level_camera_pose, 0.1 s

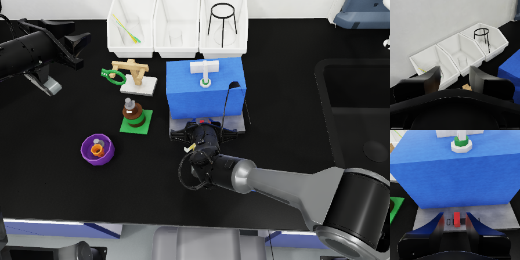R -8 612 359, -7 60 80, 100 8 2, 33. L -280 398 474, 49 33 80, 80 20 -57, 42. Camera 697, -4 87 48, 100 4 0
R498653340493560580600508502033 L430599368549533580580520443042

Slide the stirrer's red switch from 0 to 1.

R498657341495561579600501505032 L428600370546534582581521445042
